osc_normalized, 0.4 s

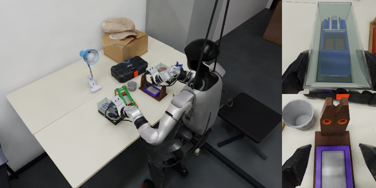R 362 -31 59, 70 3 -71, 5 -100 1, 78. L 331 285 64, 83 4 -56, 5 -100 0, 68. Camera -321 718 961, 50 -50 -71, -70 -71 0

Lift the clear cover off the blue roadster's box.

[0.000, 0.000, 0.000, 0.000, 0.000, 0.000, -0.89, -0.004, 0.002, 0.253, 0.001, -0.005, 0.000, 0.35]
